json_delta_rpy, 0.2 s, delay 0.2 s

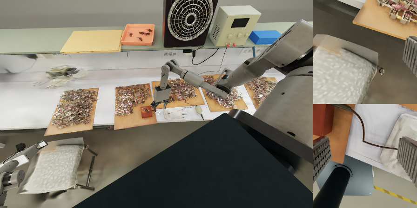R 468 -307 78, -5 11 -99, -10 -99 -11, 66. L 602 436 108, 73 0 -68, 0 -100 -1, 81. Base. Head -31 54. Camera 53 -32 833, 50 -30 -81, -51 -86 0

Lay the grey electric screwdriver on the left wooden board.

{"right": {"position": {"x": -34.6, "y": -77.2, "z": -0.9}, "rotation": {"roll": -1.4, "pitch": -0.7, "yaw": -3.5}, "grip": 0.84}}
